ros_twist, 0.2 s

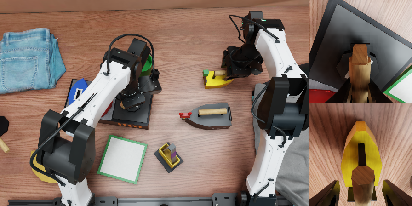R 436 -230 69, -3 27 -96, -100 -4 2, 50. L 328 97 97, -1 0 -100, -94 -33 1, 17. Camera 25 31 893, 34 -1 -94, -3 -100 0

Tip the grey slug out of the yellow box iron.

right_twist: {linear: {x: 0.000, y: 0.000, z: 0.000}, angular: {x: 0.00, y: 0.00, z: 0.00}}
right_gripper: {position: 0.049}
left_twist: {linear: {x: 0.004, y: 0.003, z: -0.003}, angular: {x: 0.00, y: 0.02, z: -1.80}}
left_gripper: {position: 0.000}
